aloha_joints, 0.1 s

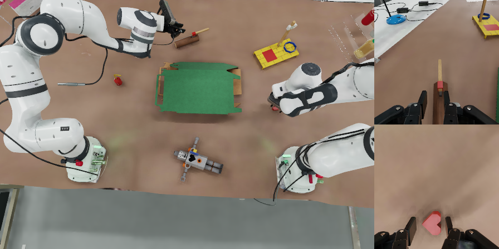R joints 34 -5 -18 -172 -5 163 -122, 273 -444 22, -7 -4 -100, 60 79 -7, 50. L joints 9 51 -54 -102 -61 182 114, 647 81 134, 36 -72 -59, -91 -42 -3, 29. Camera -145 23 1114, 26 0 -96, 5 -100 1
[0.165, 0.894, -0.941, -1.786, -1.070, 3.181, 1.990, 0.32, 0.598, -0.082, -0.318, -3.003, -0.083, 2.846, -2.121, 0.55]

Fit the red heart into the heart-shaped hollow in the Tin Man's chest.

[0.160, 0.916, -0.944, -1.771, -1.075, 3.173, 1.977, 0.33, 0.598, -0.082, -0.318, -3.003, -0.083, 2.846, -2.121, 0.55]
